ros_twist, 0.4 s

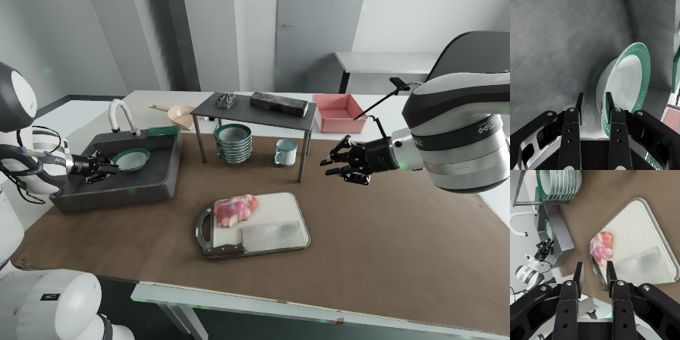R 402 -129 239, 34 72 -60, -26 -55 -80, 30. L 548 687 45, 67 -31 -68, 61 -29 74, 30. Camera -73 3 623, 75 11 -65, 12 -99 -2

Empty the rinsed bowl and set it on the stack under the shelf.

right_twist: {linear: {x: 0.000, y: 0.000, z: 0.000}, angular: {x: 0.00, y: 0.00, z: 0.00}}
right_gripper: {position: 0.030}
left_twist: {linear: {x: -0.044, y: 0.020, z: 0.049}, angular: {x: 0.05, y: 0.10, z: 0.00}}
left_gripper: {position: 0.030}
